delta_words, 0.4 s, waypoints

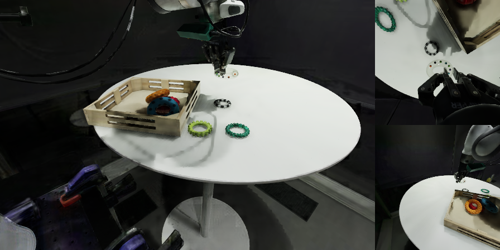R 112 192 673, 19 97 14, -60 0 80, 24. Camera 291, -1 53 85, 100 2 0

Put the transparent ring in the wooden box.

R left 150 up 9 near 59 cw 6 tipright 1 close 24
